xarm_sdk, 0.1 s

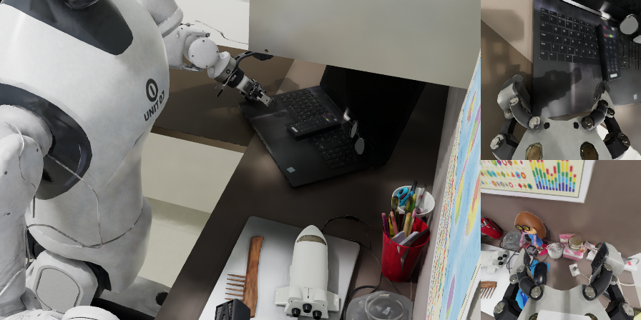R 459 -347 276, 94 25 -25, 25 -97 1, 120. L 142 616 33, 68 29 -67, 62 -72 32, 120. Camera 536 -710 967, -26 72 -64, 94 34 0
right.set_servo_cartesian([459.0, -346.9, 276.1, 178.8, -75.3, 15.9])
right.set_gripper_position(850)
left.set_servo_cartesian([142.4, 615.5, 33.0, 154.5, -42.2, 58.7])
left.set_gripper_position(850)

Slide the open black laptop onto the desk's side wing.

left.set_servo_cartesian([143.9, 595.4, 31.0, 153.6, -41.4, 60.3])
